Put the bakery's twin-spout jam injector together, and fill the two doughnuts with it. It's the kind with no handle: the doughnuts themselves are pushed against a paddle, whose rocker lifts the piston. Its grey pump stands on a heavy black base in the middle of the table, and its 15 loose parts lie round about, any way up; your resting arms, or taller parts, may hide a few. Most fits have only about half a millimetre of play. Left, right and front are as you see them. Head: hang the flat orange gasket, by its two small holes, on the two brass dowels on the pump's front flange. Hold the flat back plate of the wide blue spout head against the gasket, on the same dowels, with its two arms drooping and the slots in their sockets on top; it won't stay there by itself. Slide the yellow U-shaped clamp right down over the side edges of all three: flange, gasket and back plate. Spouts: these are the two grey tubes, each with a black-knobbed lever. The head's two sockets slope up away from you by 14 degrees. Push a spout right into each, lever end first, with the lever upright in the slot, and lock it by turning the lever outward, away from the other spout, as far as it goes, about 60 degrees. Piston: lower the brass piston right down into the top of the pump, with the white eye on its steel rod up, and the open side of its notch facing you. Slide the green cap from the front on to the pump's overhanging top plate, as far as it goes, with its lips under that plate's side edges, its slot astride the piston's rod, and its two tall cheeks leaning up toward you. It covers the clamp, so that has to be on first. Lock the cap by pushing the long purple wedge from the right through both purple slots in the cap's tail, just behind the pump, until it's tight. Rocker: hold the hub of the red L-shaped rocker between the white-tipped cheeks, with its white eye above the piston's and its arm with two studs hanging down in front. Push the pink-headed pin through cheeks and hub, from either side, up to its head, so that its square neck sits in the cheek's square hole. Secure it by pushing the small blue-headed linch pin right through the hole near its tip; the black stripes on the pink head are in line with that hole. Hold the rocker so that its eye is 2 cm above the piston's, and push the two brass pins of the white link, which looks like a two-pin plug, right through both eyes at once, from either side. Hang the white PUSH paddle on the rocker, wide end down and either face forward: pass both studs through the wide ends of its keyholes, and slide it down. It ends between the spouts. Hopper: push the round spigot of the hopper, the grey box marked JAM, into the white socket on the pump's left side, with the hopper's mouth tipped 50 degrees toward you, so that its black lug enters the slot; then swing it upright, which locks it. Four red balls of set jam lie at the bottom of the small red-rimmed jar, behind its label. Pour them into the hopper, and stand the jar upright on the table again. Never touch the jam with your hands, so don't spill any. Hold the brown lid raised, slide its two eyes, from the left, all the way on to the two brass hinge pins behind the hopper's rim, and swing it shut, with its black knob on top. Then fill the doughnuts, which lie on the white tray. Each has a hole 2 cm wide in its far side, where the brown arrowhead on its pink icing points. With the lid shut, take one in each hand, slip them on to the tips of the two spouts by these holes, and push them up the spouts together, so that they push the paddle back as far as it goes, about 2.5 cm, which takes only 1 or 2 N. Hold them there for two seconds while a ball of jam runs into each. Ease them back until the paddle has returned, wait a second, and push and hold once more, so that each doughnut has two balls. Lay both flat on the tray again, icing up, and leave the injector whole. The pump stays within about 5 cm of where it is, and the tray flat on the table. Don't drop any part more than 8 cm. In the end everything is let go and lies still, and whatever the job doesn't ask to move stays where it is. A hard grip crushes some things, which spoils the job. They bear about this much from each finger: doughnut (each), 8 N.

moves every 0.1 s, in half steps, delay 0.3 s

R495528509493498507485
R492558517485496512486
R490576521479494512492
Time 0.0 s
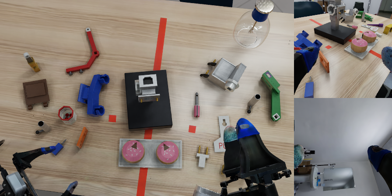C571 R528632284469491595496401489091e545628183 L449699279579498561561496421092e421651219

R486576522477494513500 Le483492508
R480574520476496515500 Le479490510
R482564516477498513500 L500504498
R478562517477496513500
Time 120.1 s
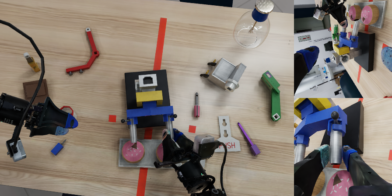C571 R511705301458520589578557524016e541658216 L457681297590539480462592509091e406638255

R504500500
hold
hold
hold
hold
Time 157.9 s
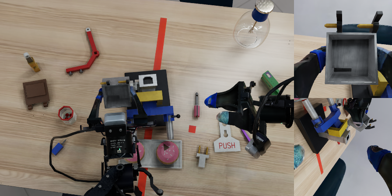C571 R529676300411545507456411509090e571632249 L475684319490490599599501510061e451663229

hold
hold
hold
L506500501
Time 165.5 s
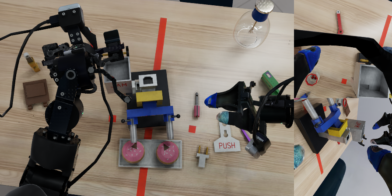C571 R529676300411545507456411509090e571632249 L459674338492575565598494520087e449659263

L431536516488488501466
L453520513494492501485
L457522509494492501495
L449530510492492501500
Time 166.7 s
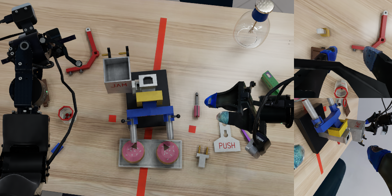C571 R529676300411545507456411509090e571632249 L429691343481586547593501536039e440654269

L456524499494494501500
L464518500496494500500
L474514501496496500500
L482508502
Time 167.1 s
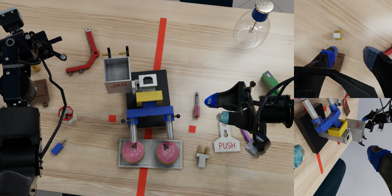C571 R529676300411545507456411509090e571632249 L421696342479588541591503541039e437652271

L491508507
L495510509
L499512508500498498500
L501512510
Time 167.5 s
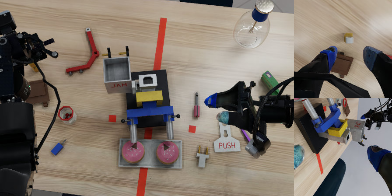C571 R529676300411545507456411509090e571632249 L416699342477589538590505542039e436651273

L501510510
L501506508
L501504506
L503502506
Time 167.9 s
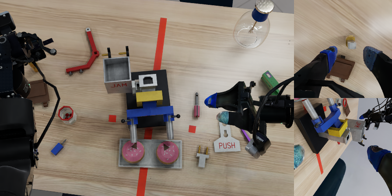C571 R529676300411545507456411509090e571632249 L415702343477590538590505544039e436649274

L503500506
L504500504
L504498504
L504498504
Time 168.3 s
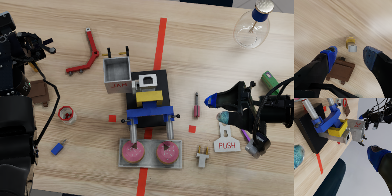C571 R529676300411545507456411509090e571632249 L414703344477590538590505544039e436649275

L504500502
L502498502
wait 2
L500506504
L501514508502500498500
L501514506
L500508504
L500502504
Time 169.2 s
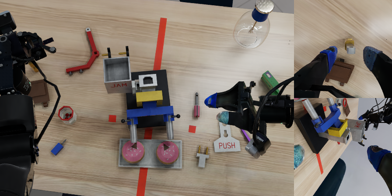C571 R529676300411545507456411509090e571632249 L415704345477589539590504543039e436648276

L500502502
L500502502500500500461
L500502500500500500461
L502500500500500500476
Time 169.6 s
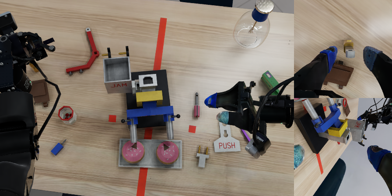C571 R529676300411545507456411509090e571632249 L415705345478589539590503544039e437647277

L500500500500500500489
L500500500500500500489
L500502500500500500489
L498484498
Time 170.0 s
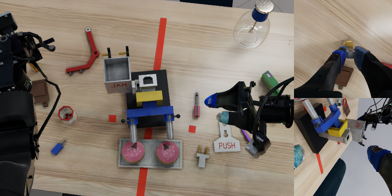C571 R529676300411545507456411509090e571632249 L415706345478589539590503544012e437647277

L496464498
L492454499500500504490
L488450501
L486468500
L488486501
L490496501
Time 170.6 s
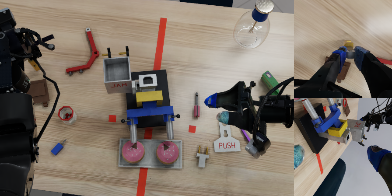C571 R529676300411545507456411509090e571632249 L416700345480590538590502543012e436648276

L492498501
L492496501
L492494501
L494496503
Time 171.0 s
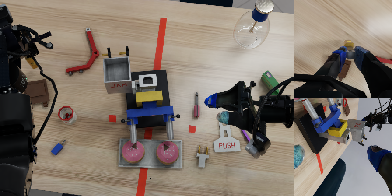C571 R529676300411545507456411509090e571632249 L415698345479590538590502543012e436648276

L496498500
hold
hold
hold
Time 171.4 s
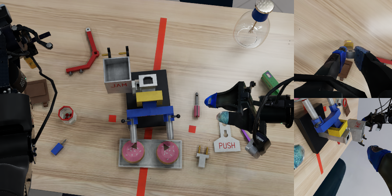C571 R529676300411545507456411509090e571632249 L415697345478590538590503543012e436648276

hold
L527488509500514500490
L554478518500528500490
L550480516502524498490
L556480516502526496490
L568478512500532496490
L554480512502524498490
L558478513504526496490
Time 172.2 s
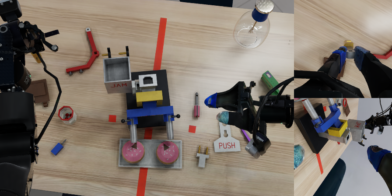C571 R529676300411545507456411509090e571632249 L421694347483589542595504530012e437648276

L567476508502532496490
L553478508502524498490
L559476507502524498490
L567474506500532498490
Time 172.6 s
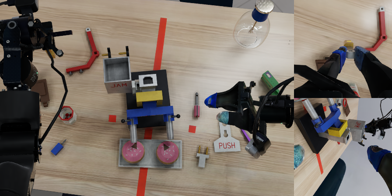C571 R529676300411545507456411509090e571632249 L430690350492589545599503511012e438648277

L559476507502526496490
L561474505504526496490
L568472500502532498490
L557476502502524498490
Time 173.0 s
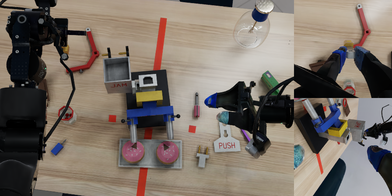C571 R529676300411545507456411509090e571632249 L440686351501589546600503493012e440647278

L561472501504526496490
L568470496502532496490
L556474498502524498490
L560472497504526498490
